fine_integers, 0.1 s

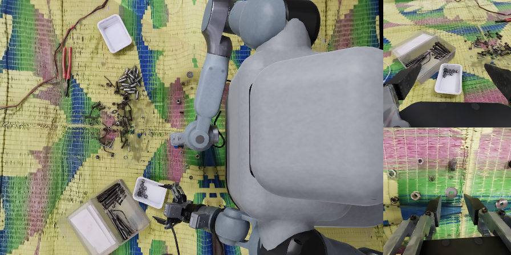R 156 -12 33, 1 0 -100, 8 -100 1, 40. L 292 202 223, 79 -14 -59, -18 -98 -1, 101. Camera 174 20 1358, 0 -6 -100, -100 0 0
15629,-1174,3339,31338,1285,229,4024,29234,20200,22307,27253,-2496,13816,10140

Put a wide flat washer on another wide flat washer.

15523,-1039,2666,31356,1412,61,3974,29234,20200,22307,27253,-2496,13816,10140
